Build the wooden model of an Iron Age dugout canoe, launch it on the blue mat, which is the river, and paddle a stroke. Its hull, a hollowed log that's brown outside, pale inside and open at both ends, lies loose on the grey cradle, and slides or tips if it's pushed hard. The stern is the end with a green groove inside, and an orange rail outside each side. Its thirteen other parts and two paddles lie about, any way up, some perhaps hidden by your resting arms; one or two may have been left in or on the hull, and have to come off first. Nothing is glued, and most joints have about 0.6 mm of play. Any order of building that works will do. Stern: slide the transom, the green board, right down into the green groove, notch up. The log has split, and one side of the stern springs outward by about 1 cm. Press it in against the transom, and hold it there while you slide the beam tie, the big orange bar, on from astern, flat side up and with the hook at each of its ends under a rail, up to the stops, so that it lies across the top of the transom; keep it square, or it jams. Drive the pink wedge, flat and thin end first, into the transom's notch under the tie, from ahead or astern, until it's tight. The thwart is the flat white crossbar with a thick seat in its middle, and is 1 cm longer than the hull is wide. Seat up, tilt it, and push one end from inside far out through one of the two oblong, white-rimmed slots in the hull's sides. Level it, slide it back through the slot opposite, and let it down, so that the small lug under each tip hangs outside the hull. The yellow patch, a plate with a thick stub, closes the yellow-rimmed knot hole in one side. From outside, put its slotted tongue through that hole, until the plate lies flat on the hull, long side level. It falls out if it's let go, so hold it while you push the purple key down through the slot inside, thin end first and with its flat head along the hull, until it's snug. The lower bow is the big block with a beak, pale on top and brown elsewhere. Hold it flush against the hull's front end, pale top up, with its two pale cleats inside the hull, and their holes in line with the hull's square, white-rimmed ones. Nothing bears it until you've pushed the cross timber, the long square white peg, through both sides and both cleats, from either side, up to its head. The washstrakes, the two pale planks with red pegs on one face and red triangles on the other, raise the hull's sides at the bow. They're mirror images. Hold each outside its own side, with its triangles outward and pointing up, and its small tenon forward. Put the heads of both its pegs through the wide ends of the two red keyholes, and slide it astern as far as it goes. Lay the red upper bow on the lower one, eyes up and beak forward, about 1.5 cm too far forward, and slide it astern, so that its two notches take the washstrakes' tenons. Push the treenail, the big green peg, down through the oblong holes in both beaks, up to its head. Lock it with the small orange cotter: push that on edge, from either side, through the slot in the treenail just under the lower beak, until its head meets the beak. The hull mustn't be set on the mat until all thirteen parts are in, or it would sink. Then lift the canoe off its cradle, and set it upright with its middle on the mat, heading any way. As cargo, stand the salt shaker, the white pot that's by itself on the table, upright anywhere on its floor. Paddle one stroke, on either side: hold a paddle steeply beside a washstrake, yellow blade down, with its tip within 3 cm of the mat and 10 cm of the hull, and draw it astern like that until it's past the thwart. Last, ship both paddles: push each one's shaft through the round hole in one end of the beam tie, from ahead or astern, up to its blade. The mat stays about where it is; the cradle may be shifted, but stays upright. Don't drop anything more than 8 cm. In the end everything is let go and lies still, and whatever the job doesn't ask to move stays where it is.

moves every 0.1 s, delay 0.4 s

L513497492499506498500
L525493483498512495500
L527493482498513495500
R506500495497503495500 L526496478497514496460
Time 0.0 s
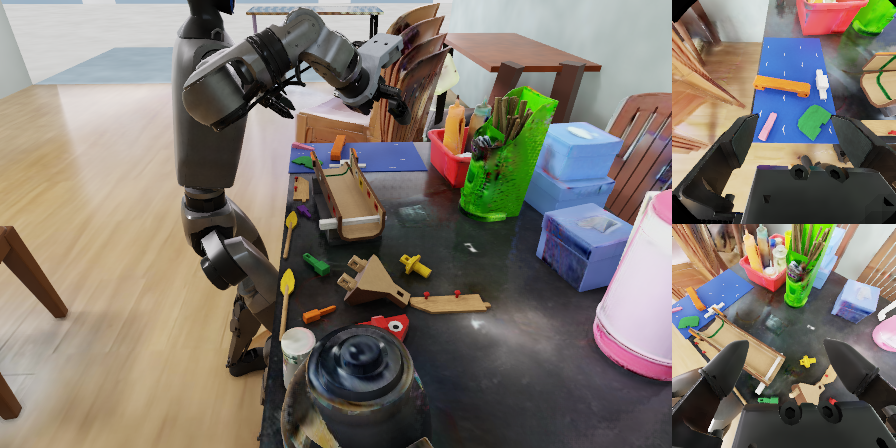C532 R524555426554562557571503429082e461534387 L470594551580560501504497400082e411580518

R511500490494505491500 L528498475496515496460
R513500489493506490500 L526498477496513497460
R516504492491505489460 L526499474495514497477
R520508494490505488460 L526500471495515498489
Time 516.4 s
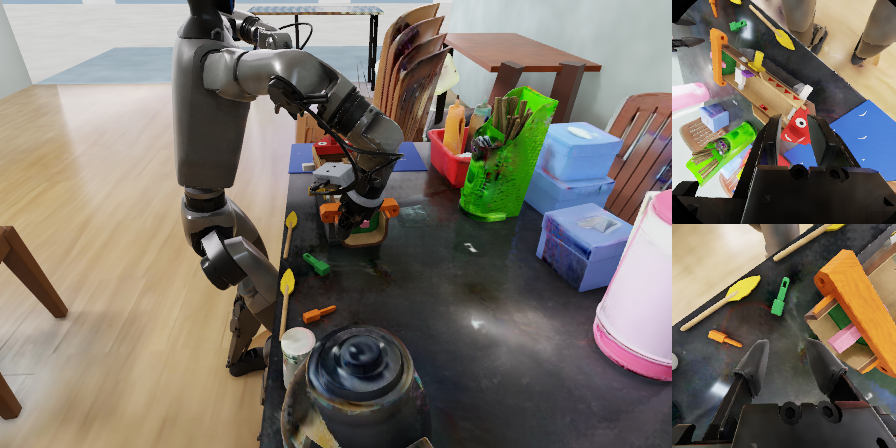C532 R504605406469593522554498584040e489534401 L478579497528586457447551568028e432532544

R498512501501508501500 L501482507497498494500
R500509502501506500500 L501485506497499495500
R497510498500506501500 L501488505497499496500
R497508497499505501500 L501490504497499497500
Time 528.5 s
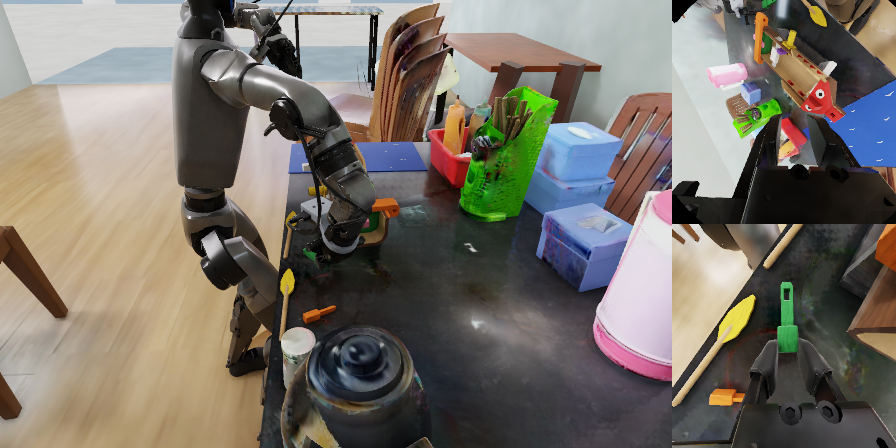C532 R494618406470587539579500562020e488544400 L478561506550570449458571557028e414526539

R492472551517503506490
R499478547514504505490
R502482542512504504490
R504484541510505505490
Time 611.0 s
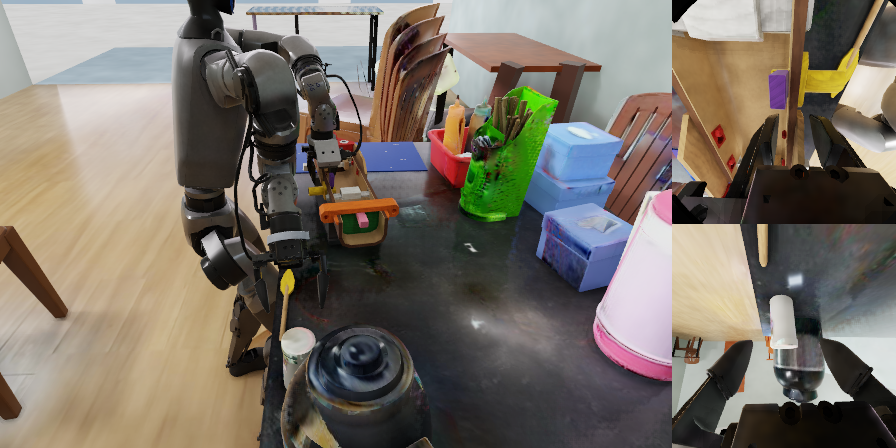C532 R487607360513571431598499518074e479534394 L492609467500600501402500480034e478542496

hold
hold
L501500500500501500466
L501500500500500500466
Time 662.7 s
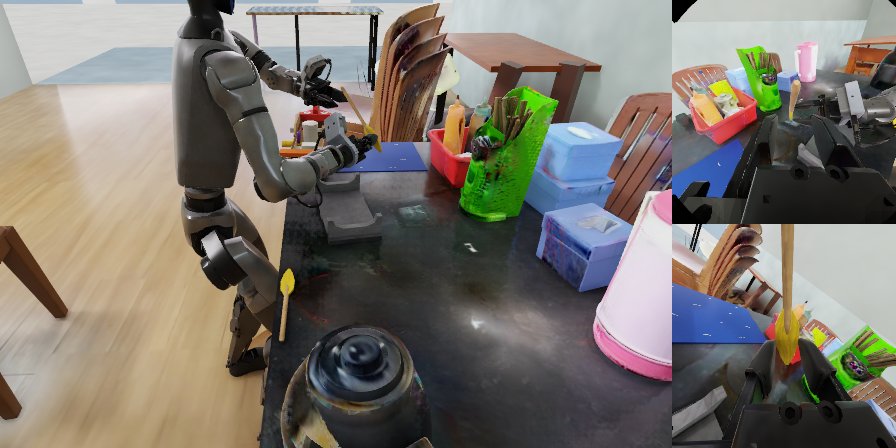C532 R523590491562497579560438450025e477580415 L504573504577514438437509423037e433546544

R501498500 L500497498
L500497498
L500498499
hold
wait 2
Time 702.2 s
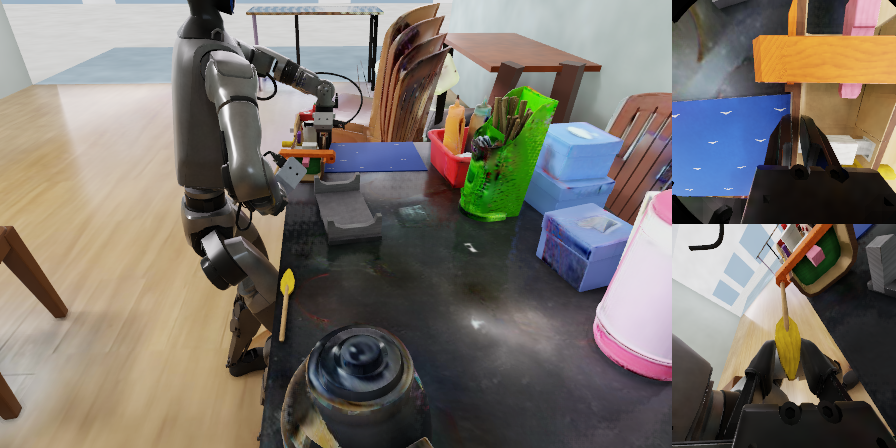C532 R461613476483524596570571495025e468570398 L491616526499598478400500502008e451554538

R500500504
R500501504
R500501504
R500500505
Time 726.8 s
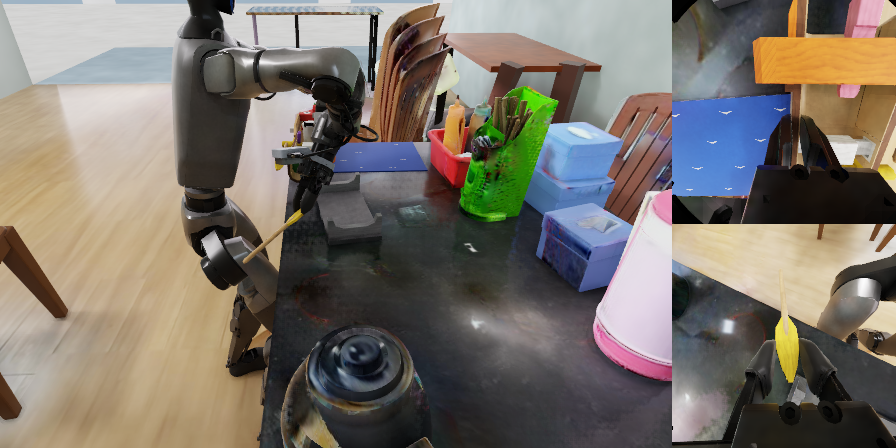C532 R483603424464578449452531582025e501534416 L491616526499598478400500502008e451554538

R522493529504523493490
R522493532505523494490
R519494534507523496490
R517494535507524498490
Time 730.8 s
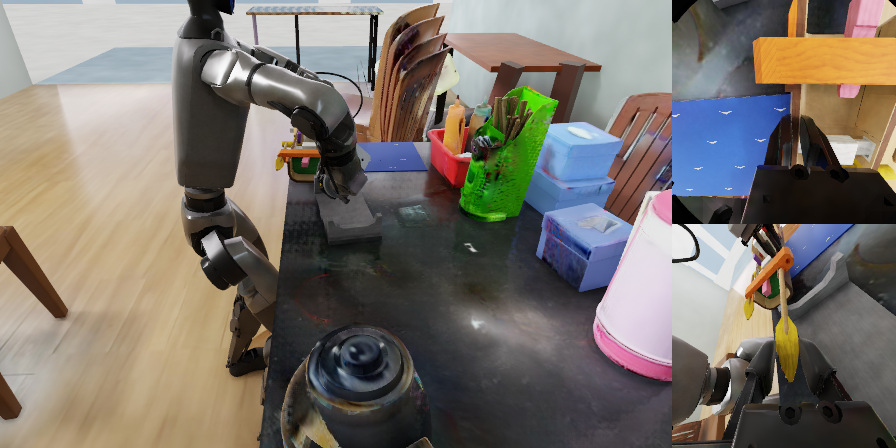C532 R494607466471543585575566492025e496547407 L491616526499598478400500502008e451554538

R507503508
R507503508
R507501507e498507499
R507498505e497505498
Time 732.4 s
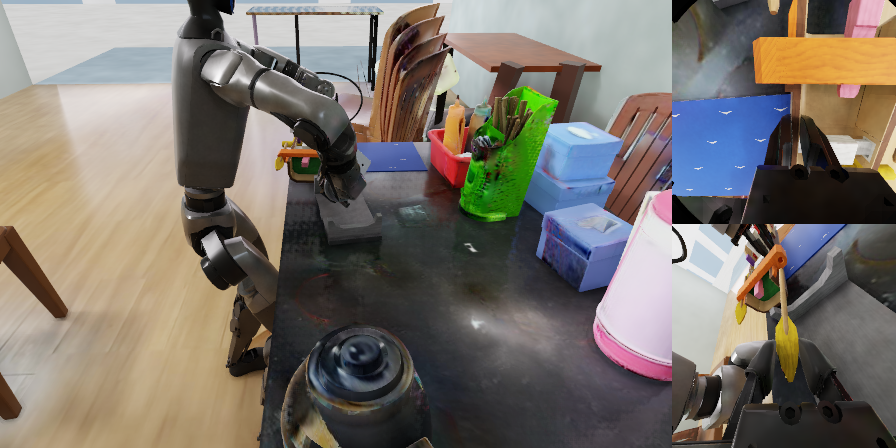C532 R495611470473543586574566491025e496551409 L491616526499598478400500502008e451554538

R504498501
R504498501
R504497501
R504497502
R503498501
R503498501
R502498501
R502498501
R502498501
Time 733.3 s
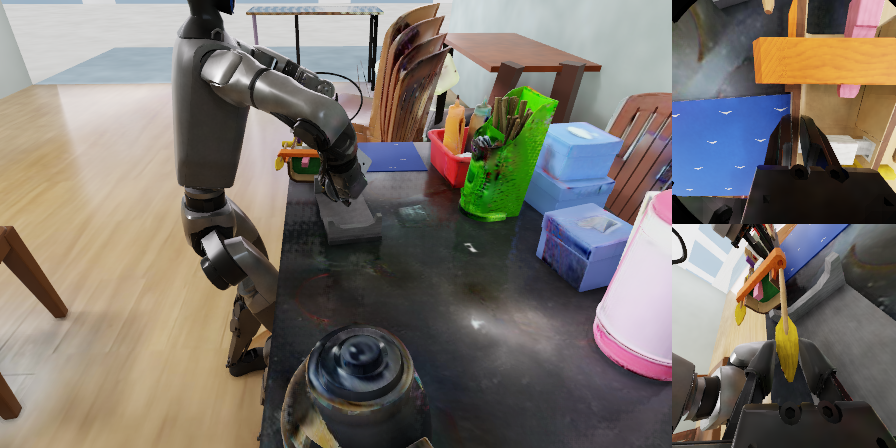C532 R496611470473543586575565491025e496551409 L491616526499598478400500502008e451554538

R502498501
R502498501
R502498501
R502500505501499500490
R502501508
R502502509502499500490
R501502509
R501502509
R501502509
R502502507501501500490
R502501505
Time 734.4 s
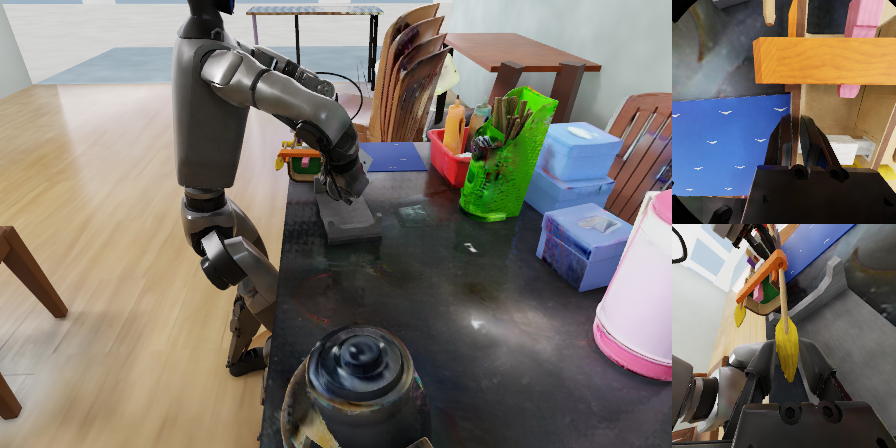C532 R496611472472542586576565493025e497552411 L491616526499598478400500502008e451554538

R502500503
hold
hold
hold
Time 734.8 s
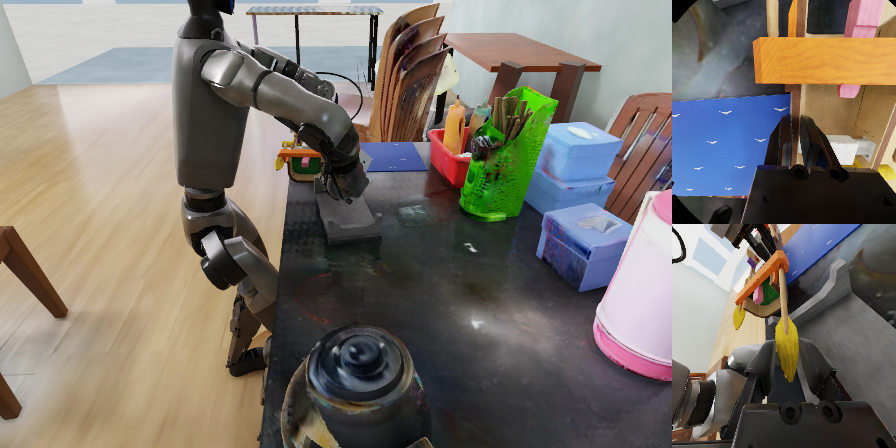C532 R496612475471541586576565494025e497554412 L491616526499598478400500502008e451554538

hold
hold
hold
R499500501
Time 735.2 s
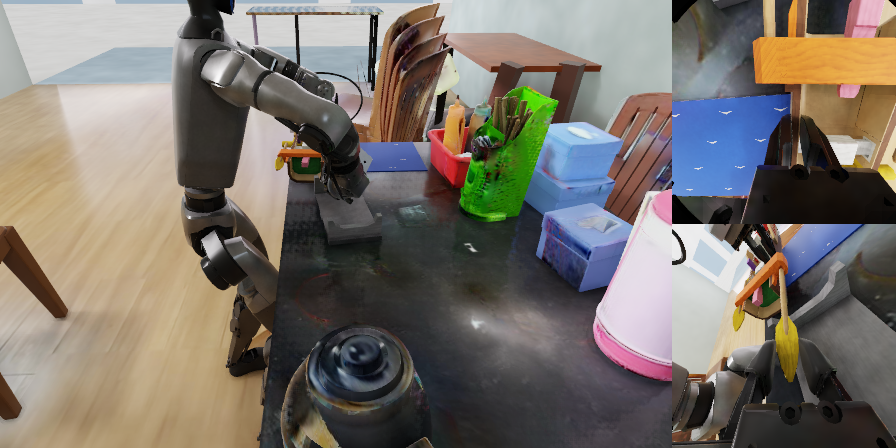C532 R496612475472541587576565494025e497554413 L491616526499598478400500502008e451554538

R499500502500500501490
R499500503
R499499504
R500499504
R501499505
R500499506
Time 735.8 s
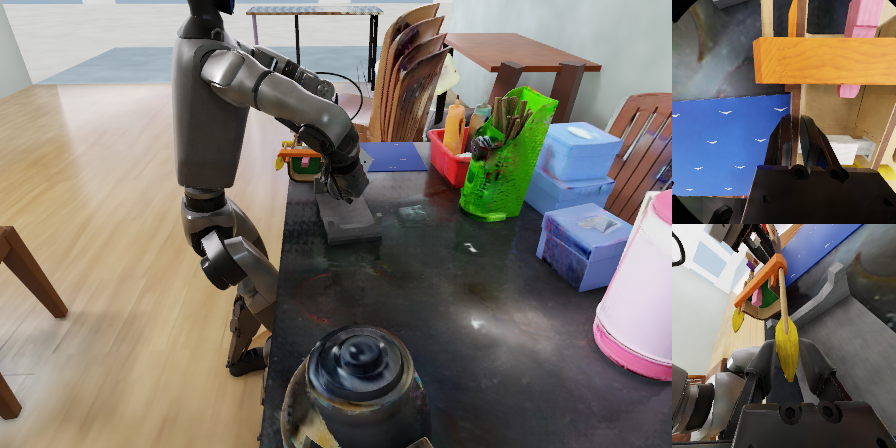C532 R496612476472540587576565494025e497554413 L491616526499598478400500502008e451554538

R500499506
R500499503e498503498
R500499502e498503498
hold
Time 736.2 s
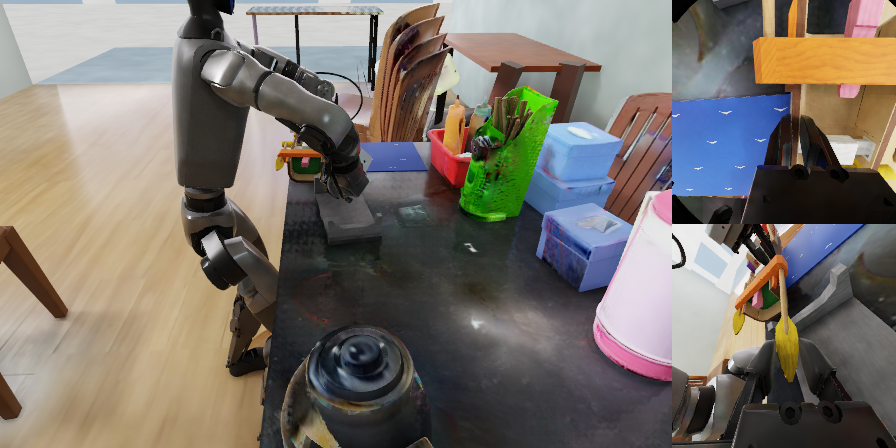C532 R496612477472540587575566494025e498555413 L491616526499598478400500502008e451554538

R502499500
hold
hold
hold
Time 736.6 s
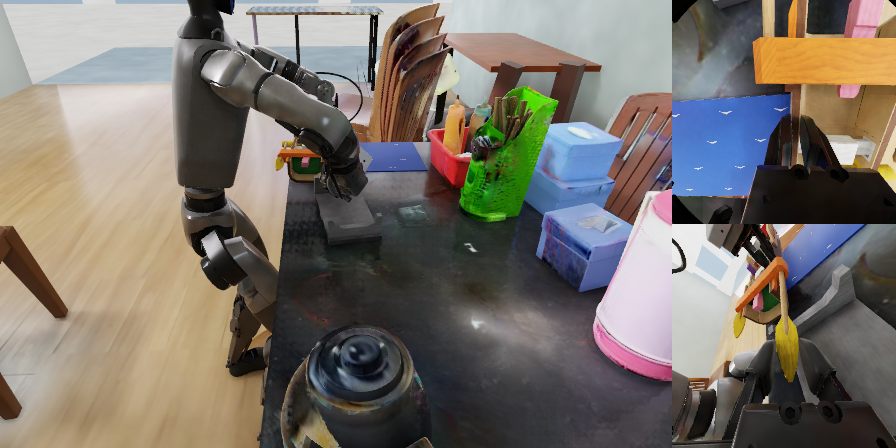C532 R496612478472540587574567493025e497556413 L491616526499598478400500502008e451554538

hold
R500499501
R500499503499498499490
R500499506
R499499508
R499499506
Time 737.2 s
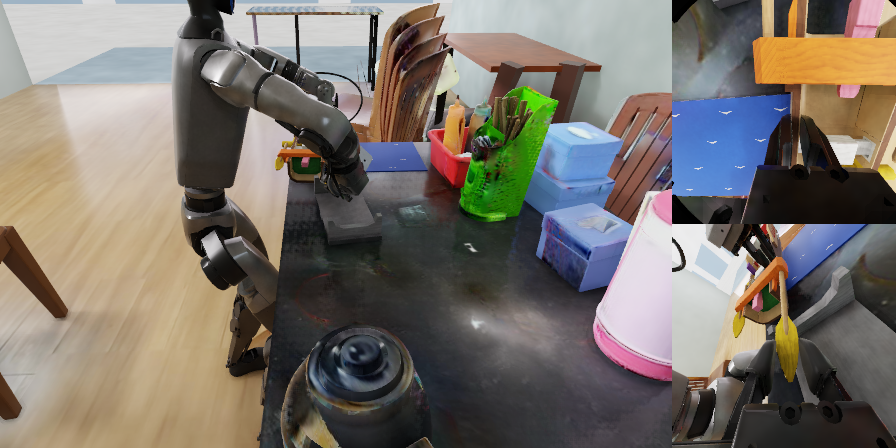C532 R496612478472540587575566494025e497556414 L491616526499598478400500502008e451554538

R499500506
R498500508
R498500509
R498500509
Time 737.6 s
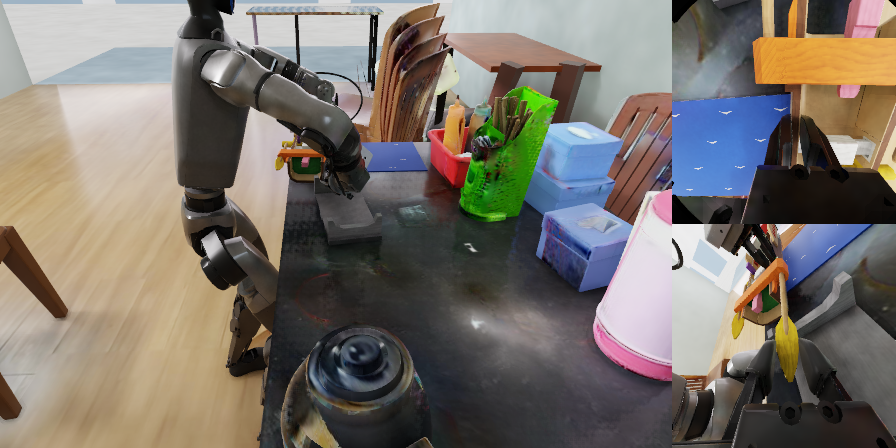C532 R497612480471541587576565494025e498555415 L491616526499598478400500502008e451554538

R498500509
R498500509e499507502
R498500509e498507502
R499499510
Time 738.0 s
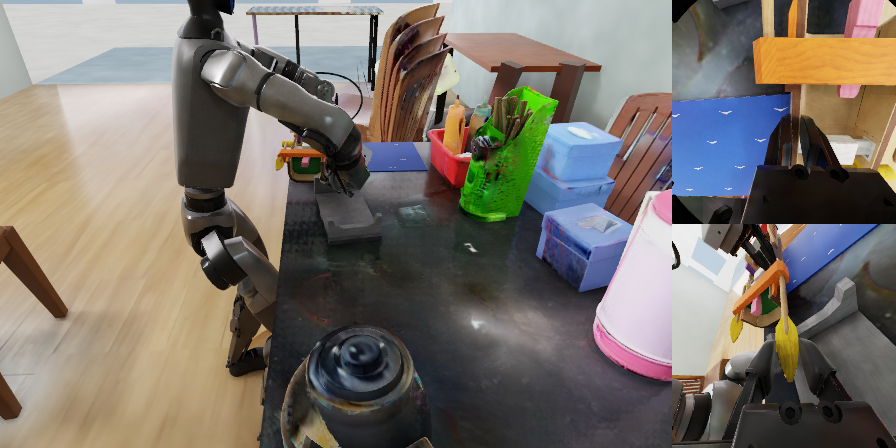C532 R497612482471541586576564494025e498556416 L491616526499598478400500502008e451554538

R500499509
R499499508
R499499509
R499499509
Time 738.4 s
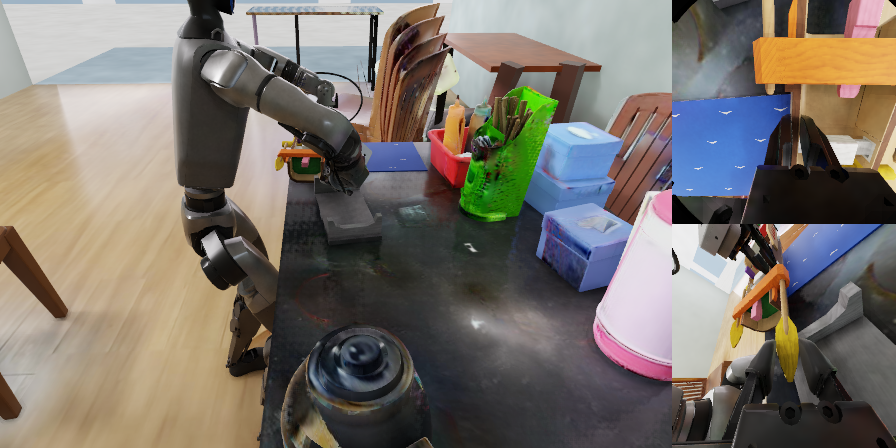C532 R497612485471541587575566494025e498558417 L491616526499598478400500502008e451554538

R499500509
R499500509
R498500510
R498500510
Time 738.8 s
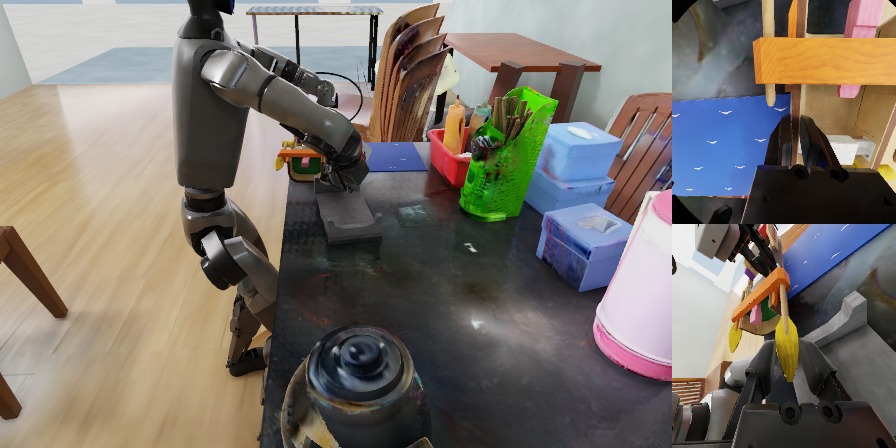C532 R497612487471541586576565494025e498558418 L491616526499598478400500502008e451554538

R498499509
R498499509e498507503
R499499509e498507503
R499499510
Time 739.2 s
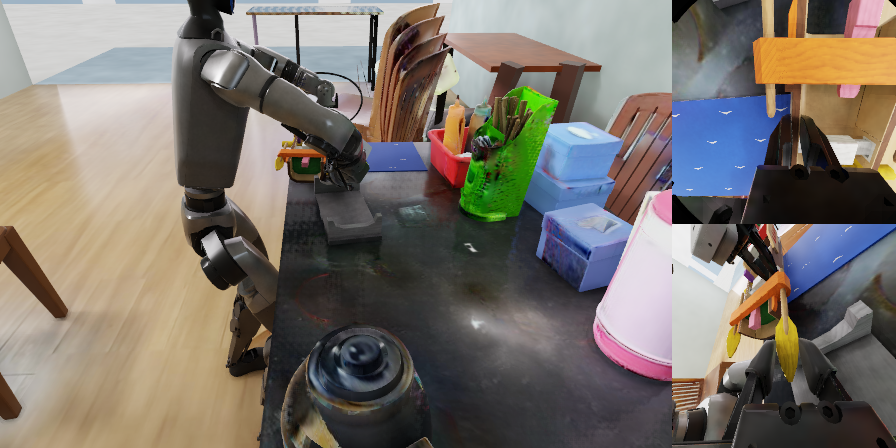C532 R497612490471541586576565494025e499559420 L491616526499598478400500502008e451554538

R499499509
R499499509
R499499509
R499499509
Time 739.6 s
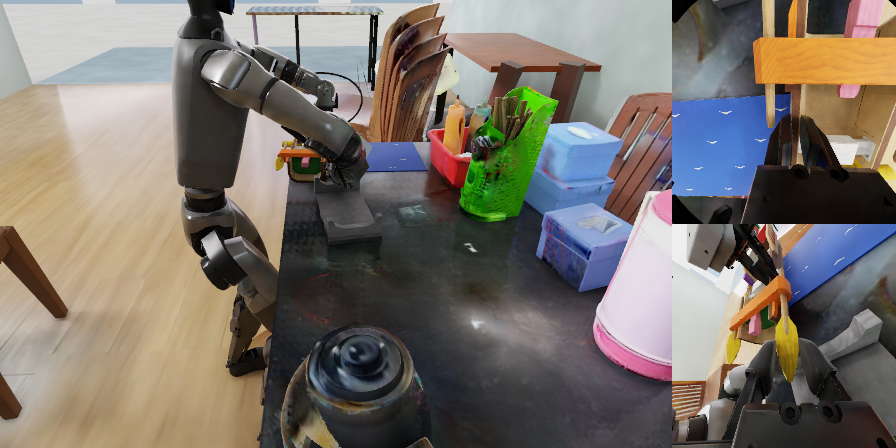C532 R497612493471541587575566494025e499561422 L491616526499598478400500502008e451554538

R499500510
R499500510
R499500509
R498500509
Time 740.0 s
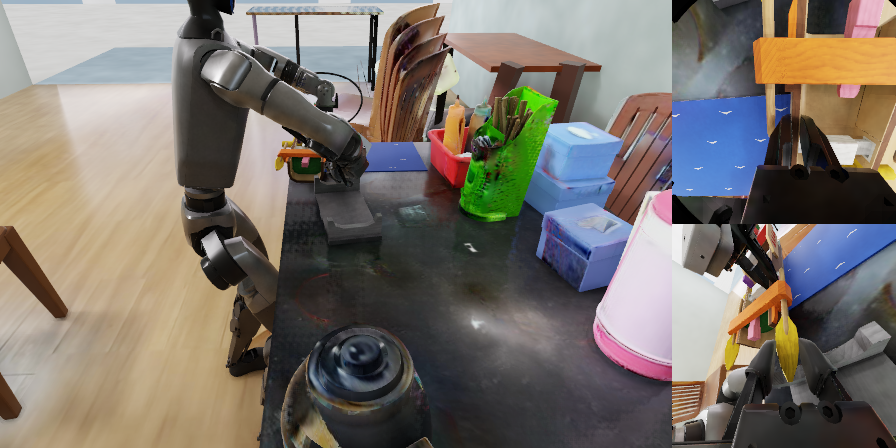C532 R497612496471541586576565494025e499562424 L491616526499598478400500502008e451554538

R499499509
R499499509
R498500509
R498500510e498506506
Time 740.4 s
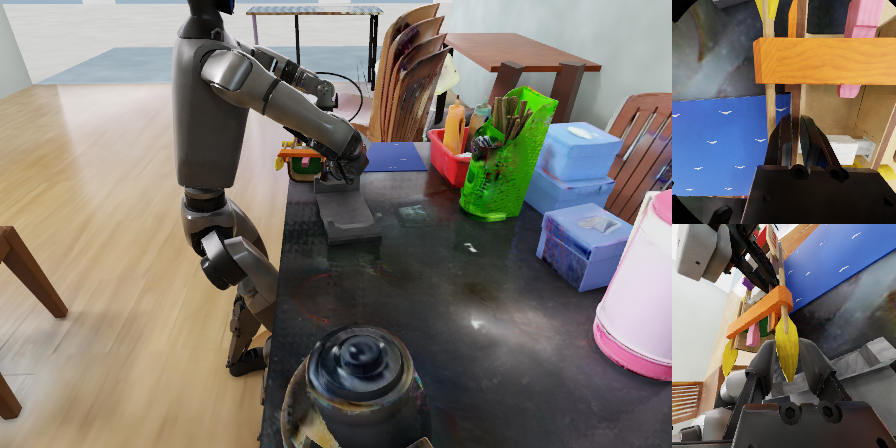C532 R497612499471541586576565495025e499562426 L491616526499598478400500502008e451554538

R499500509e497506505
R499499506
R499499503
R498499503
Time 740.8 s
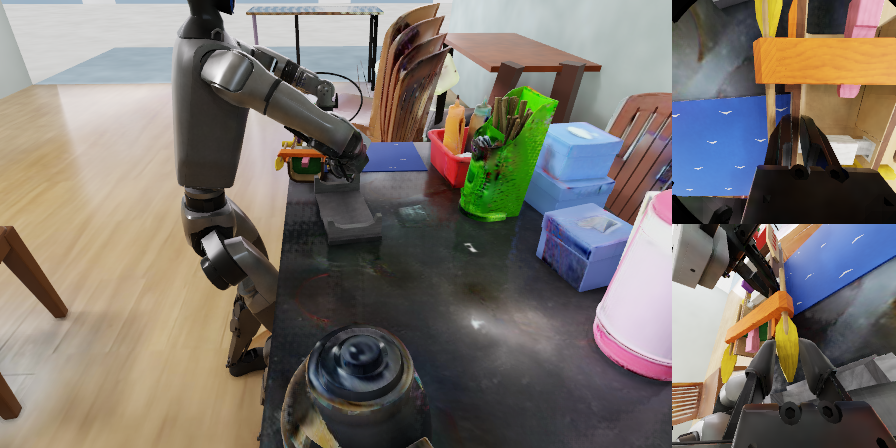C532 R497612501471541586576565494025e499563428 L491616526499598478400500502008e451554538

R498499503
R498499503
R498499503
R498499503
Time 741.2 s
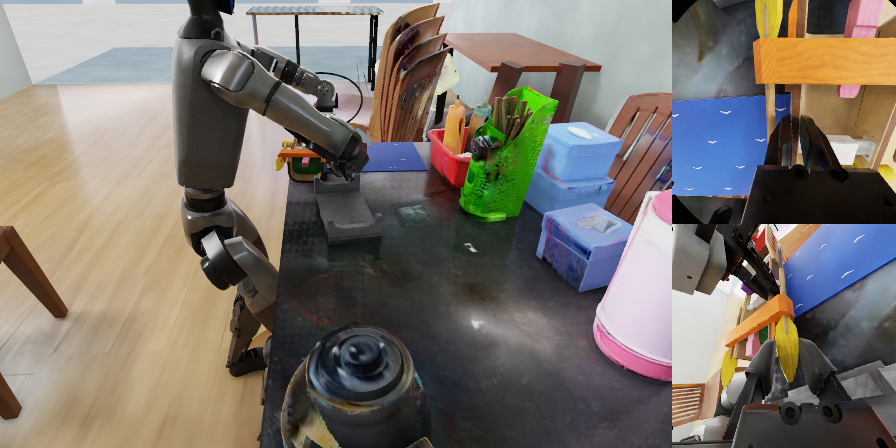C532 R497612503471541586575566494025e499564429 L492616526500598478400500502008e451554538

R498499503
R498499502
R498499502
R499499502
R498499503
R499499501500500500514
R501500500500500500513
R500500500500500500511 L500500500500500500514
R499499500 L500500500500500500508
L500500500500501500505
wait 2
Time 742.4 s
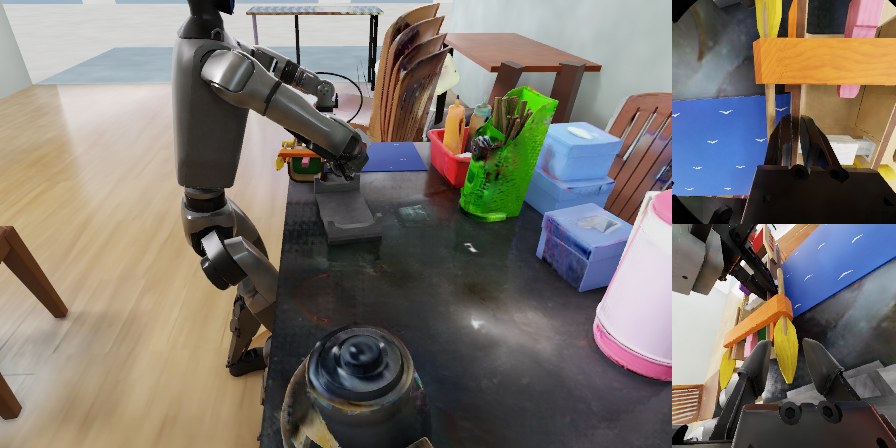C532 R498612503472542586575565493036e498564429 L492616526500598478400500501009e451554538

hold
hold
R503495490
R506490480
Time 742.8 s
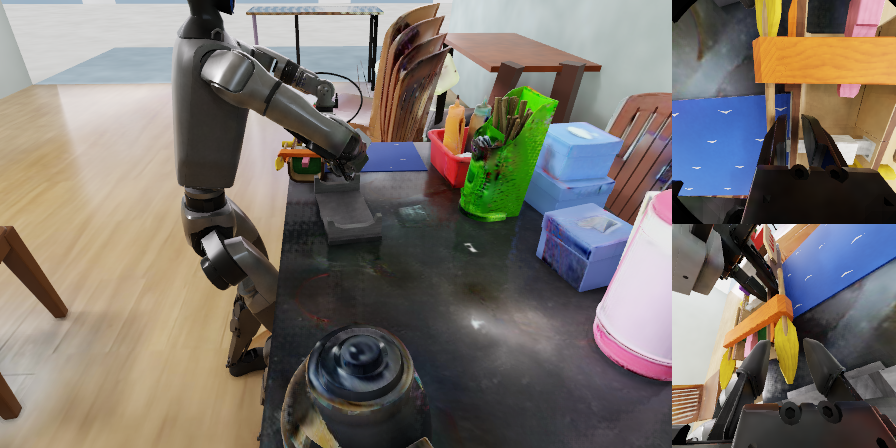C532 R498612503472542586575565493037e498564429 L491616526500598478400500501015e451554538

R508487473 L501490502
R505486474 L501480505
R503483478 L501472506
R503480482 L502470504
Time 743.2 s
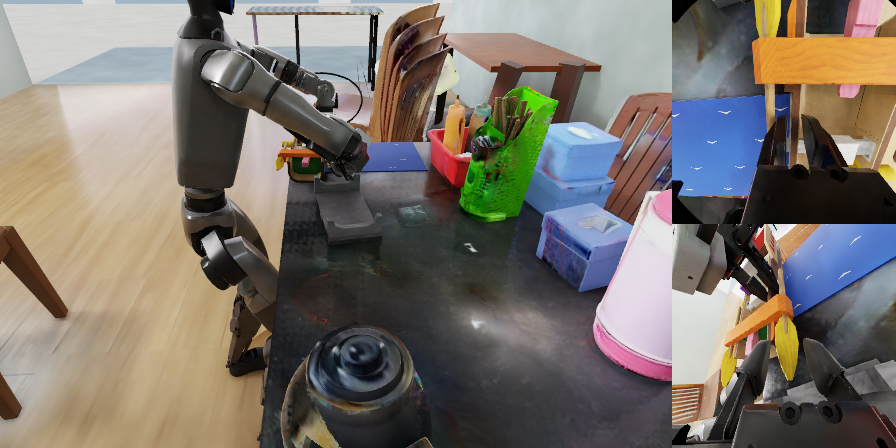C532 R499611501472542586576565493037e499563428 L491616526499598478400500502015e451554538

R503477485 L502469502
R504475486 L501467501
R504475485 L501466500
R504475485e495488484 L501466499
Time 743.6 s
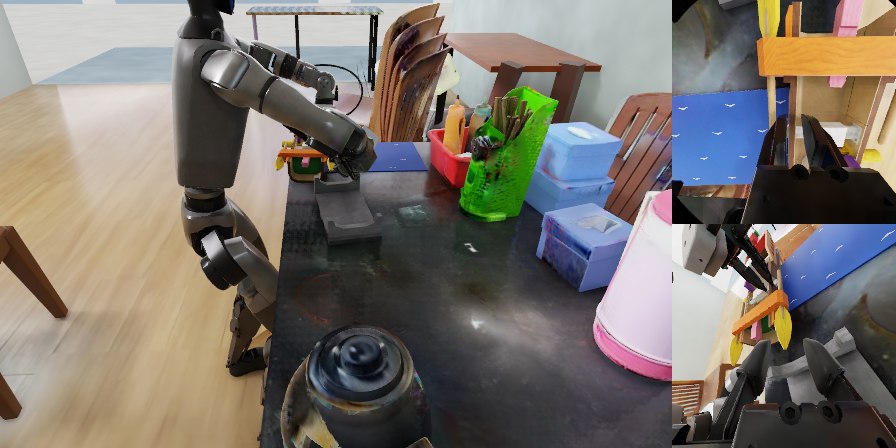C532 R501607492472543586576564493037e499558420 L491610528499598479400499502015e450550539

R504475485e494489484 L502466499
R505475485 L501466500
R504484490 L501473500
R501492496 L501480499
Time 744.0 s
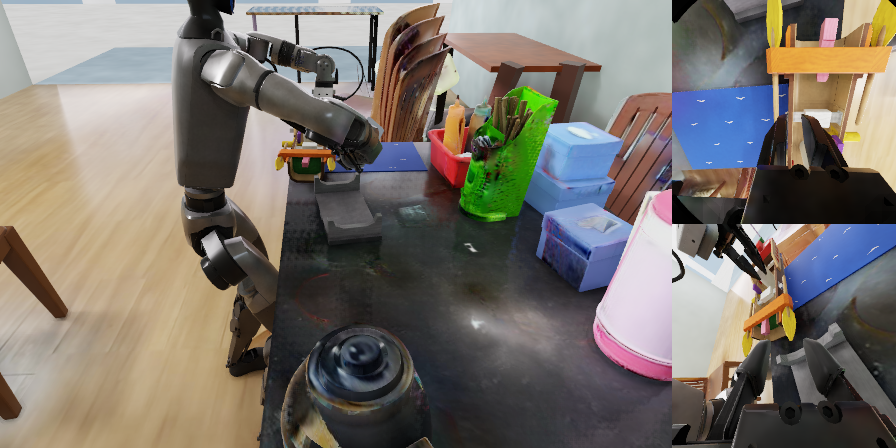C532 R503599486472543586576564493037e499552414 L491599529499598479400499502015e448545541

R500496501 L501486499
R501497500 L501488500e499488500
R502498500 L502488500e499487500
R502498500 L500491500
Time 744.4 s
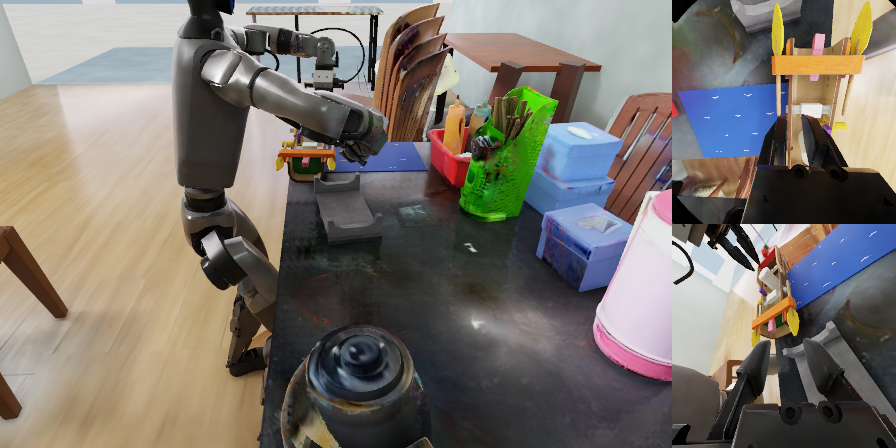C532 R504593481471543586576565493037e497549410 L491590529498598479400499503015e447541542

R502498500 L499494499
R502498500 L500495500
R502498500 L501496500
R502498500 L501497500
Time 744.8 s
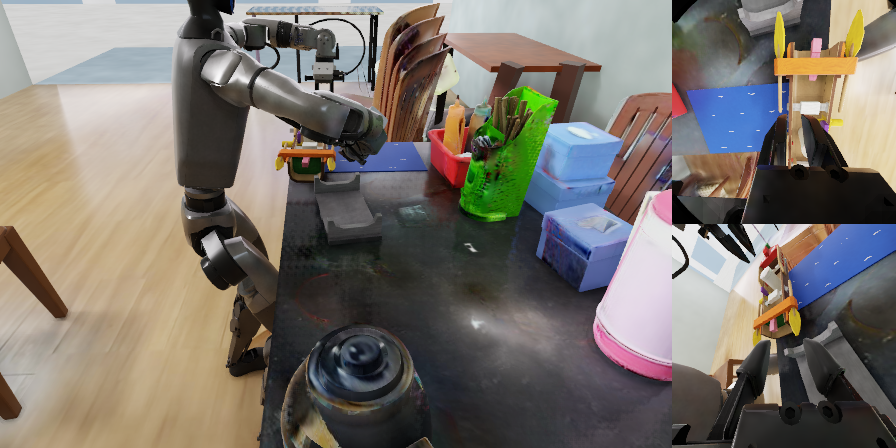C532 R504592481471542586576565494037e497548410 L492585529499598479400499503015e447538542

R502499500 L501497500
L501497500
L501498500
L501498500
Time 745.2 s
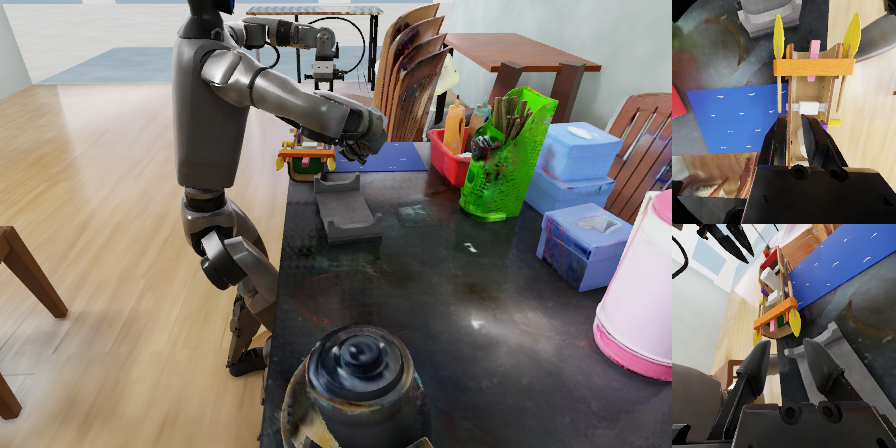C532 R504592481471542586576565494037e497548410 L492585529499598479400499503015e447537542

L501499499
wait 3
R492506505501500494464 L501507505502499499500
R483512510501500487464 L501514509504499499500
R476517514501499481477 L501521514507500500511
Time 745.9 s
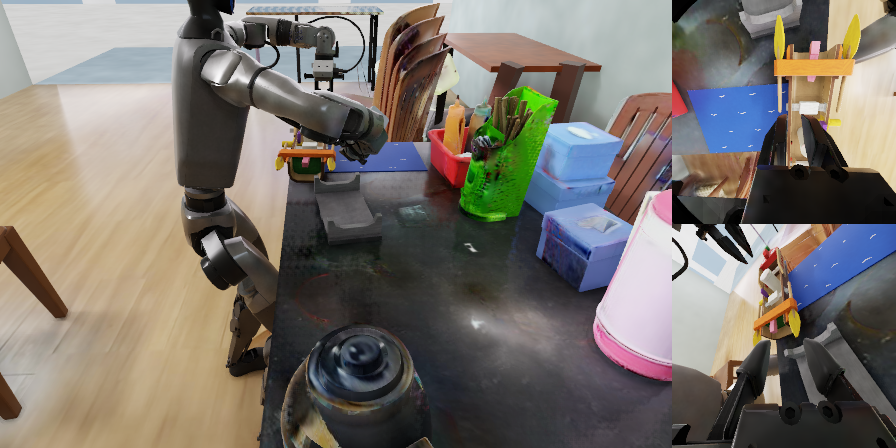C532 R505592481471542586576565494037e497548409 L492584529499598478400499502015e447537542

R476517516501498479500 L500523515508500501511
R475517516501498479500 L500524515508500501507
R473518516501498480500 L499524516507500500500
R473518515501498480500 L499524516507500500500
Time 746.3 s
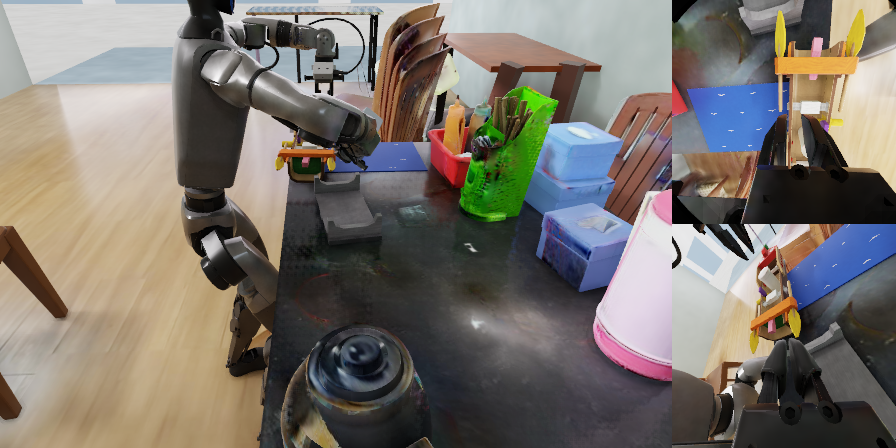C532 R502594483475543587580559493003e496550409 L492586531500598480400500502017e447537542

R472518515501497480500 L499523516507500500500
R474517513501497480500 L499522514507500501500
R476514511501497483500 L499520513507500501500
R480512509501498486500 L499517511506500501500
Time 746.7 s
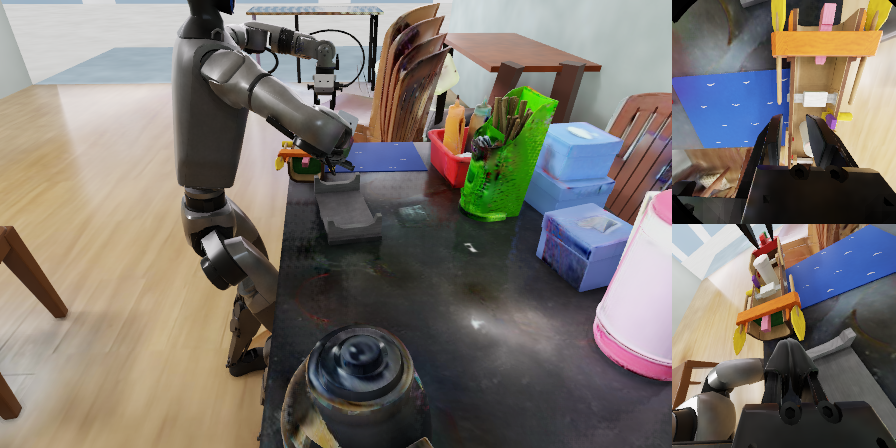C532 R494600488486548587592539493000e495555409 L492593535500599488400500502026e448540541

R485507505501498492500 L498511508504500501500
R486507503500498493500 L498509507503500501500
R486506503500498494500 L498509506
R484506504501497494500 L498510506503501501500
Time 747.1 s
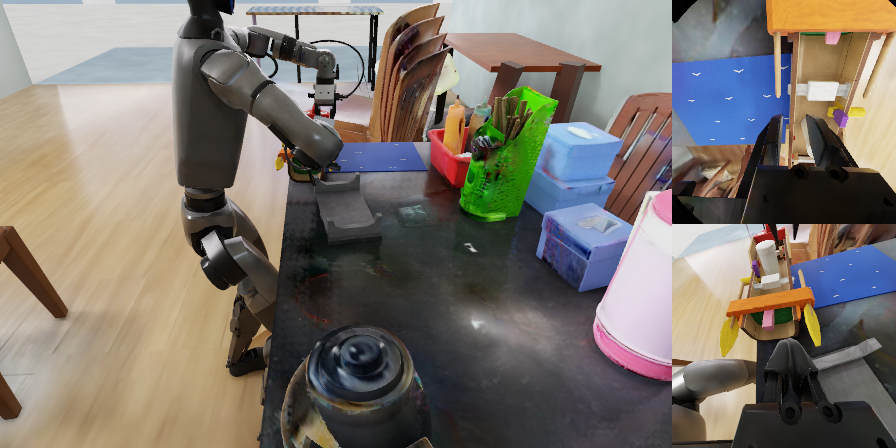C532 R487606493495549587598518495000e494562413 L492600539500600495400500501026e449542541

R485506503501498495500 L498509506503501501500
R485506503500498495500 L497509505503500501500
R486506503500498495500 L497509505
R486506503500498495500 L497509505503500501500
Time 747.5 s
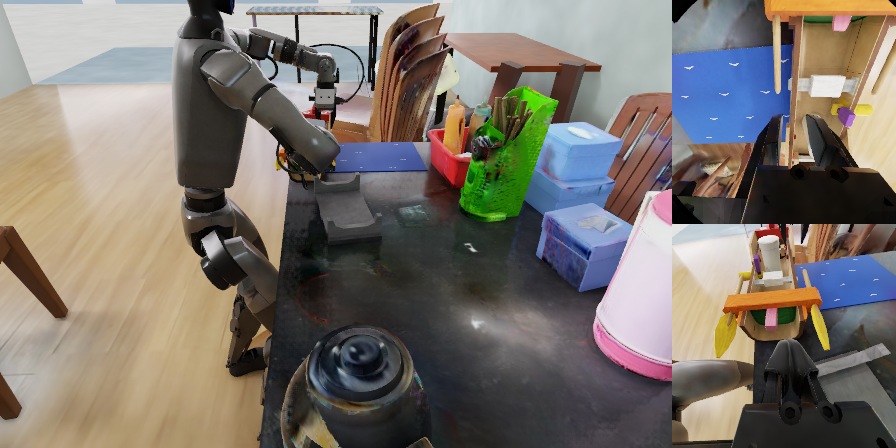C532 R485608495500549587599510495000e493565415 L492602541500600497400500501026e450543541

R488504502500498497500 L498507504
R490503500 L498505503
R491502499e495505498 L498504502
R491501500 L497504502
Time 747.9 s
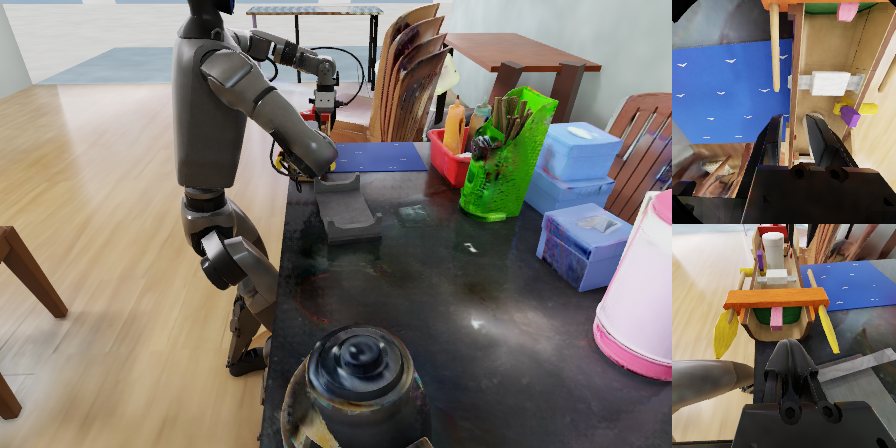C532 R483609496503548588600503495000e492567416 L492604542500600499400500501026e450544540

R492499501 L497503502
R493497502502497500500 L497503502
R491498501502497501500 L497503502
R492498501502498501500 L497503502
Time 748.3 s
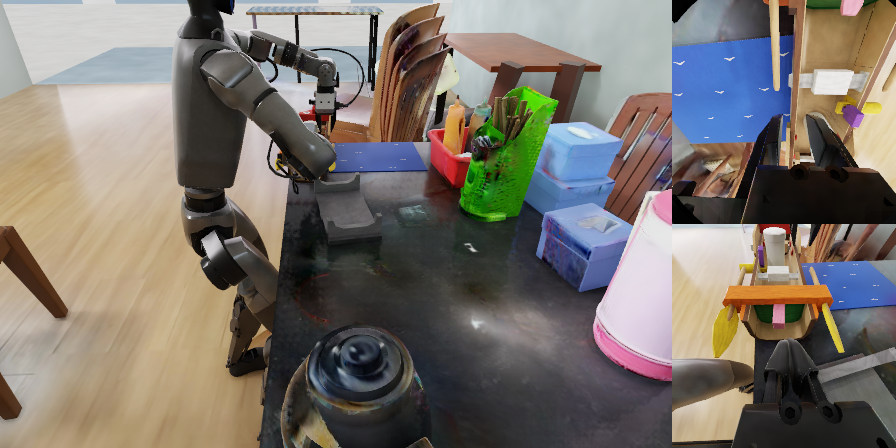C532 R482611496504549587600501495000e492569417 L493605542500600500400500502026e450545540

R493499501 L497503502
R493499500 L498503502
R493499500 L499502501
R492499501
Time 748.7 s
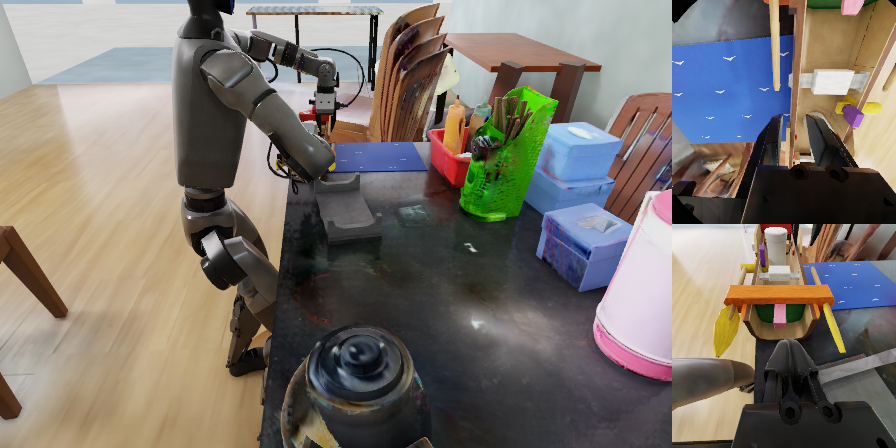C532 R482610496503549587600501496000e491569416 L492605542500600501400500502026e450545540

R493499501
R493499500
R492499500
R492499500
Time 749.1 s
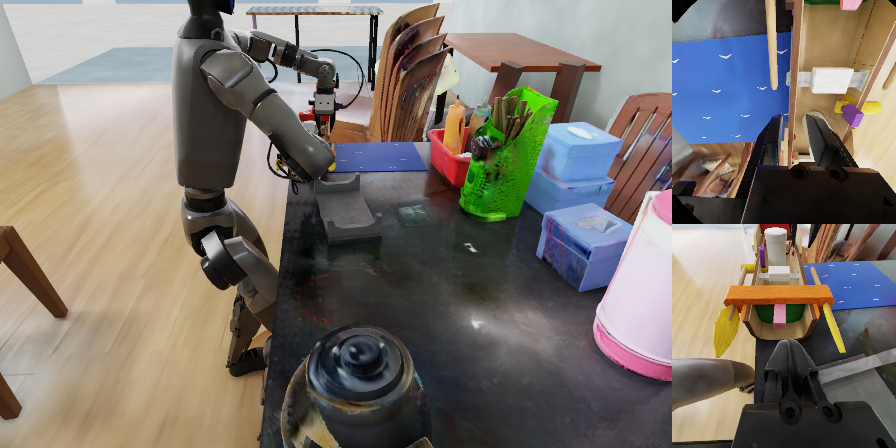C532 R482610496503549587600501495000e491569416 L492606543499600501400499502026e450545540

R492499500
R492499500
R492499500
R494499501
R495500501
R497500500
R497500500
R497500500
R498500500
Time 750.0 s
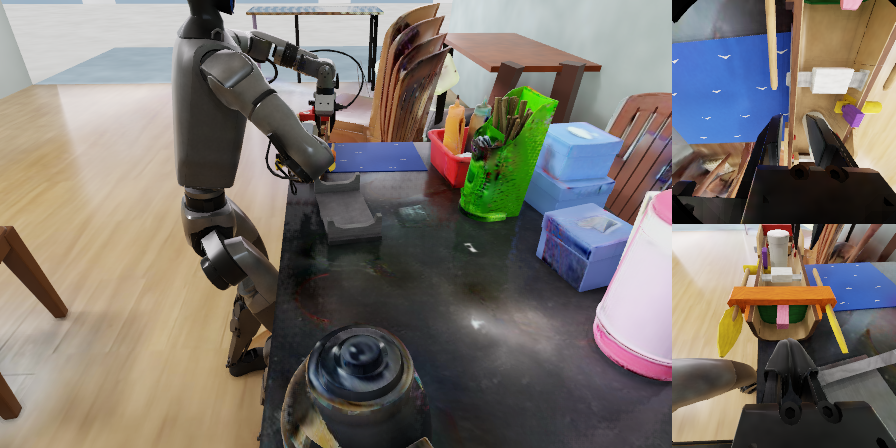C532 R481610496503548588600502496000e491569416 L492606543499600501400499502026e450545540

R498502503 L500508500
R497504505500499500500 L501515500
R498505505 L501514501
R499505504 L501511502
R499504504 L500510503
R499504504499499499500 L500511501
R499504504 L500509502
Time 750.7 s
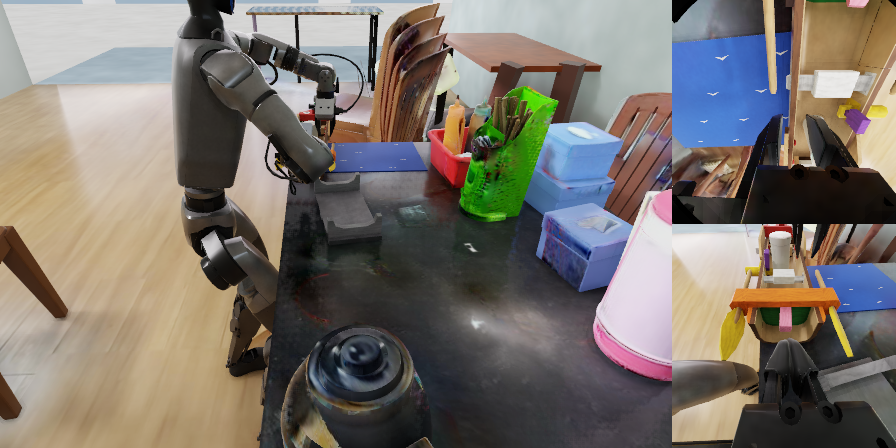C532 R480610497502548588600502497000e491570417 L492609543499600501400499502026e451547540

R499503502 L500506501
R499504503 L500505501
R499505505 L500506501
R499505505 L500505501
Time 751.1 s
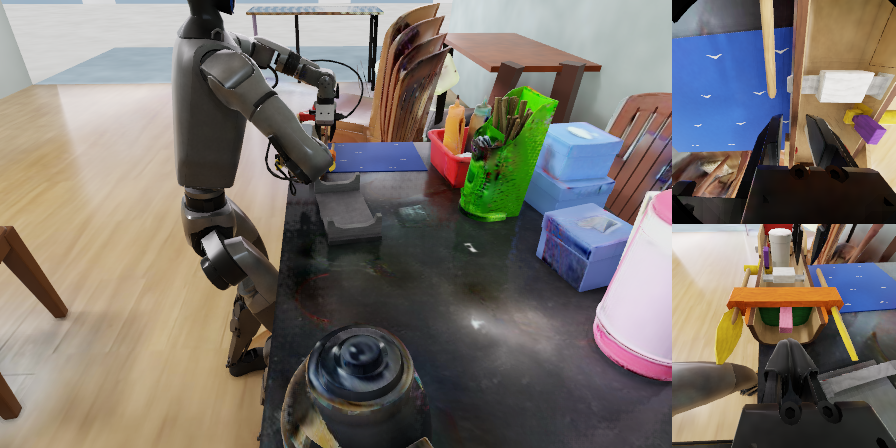C532 R480612499502548588600502497000e490571419 L492613543499600501400499501026e452549539

R499503503 L500504501
L500504501
L500503500
hold
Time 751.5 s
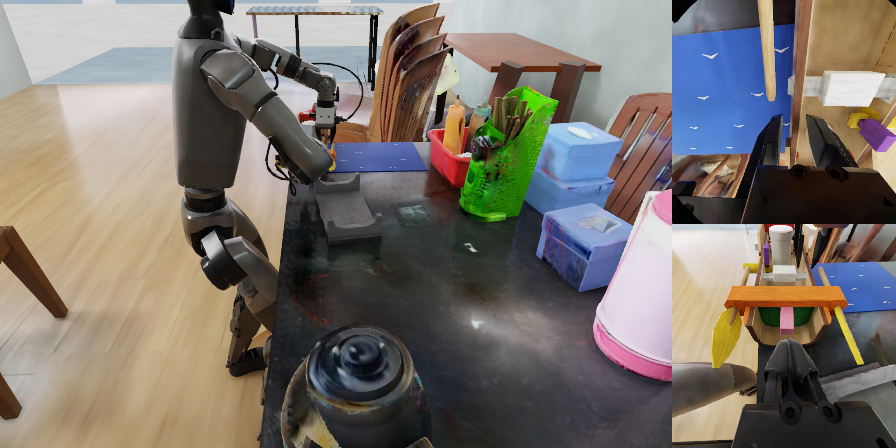C532 R480613500502548588600501497000e490572420 L492615543499600501400499501026e452550538

hold
hold
L499500500501500500474
L499500500501499500474
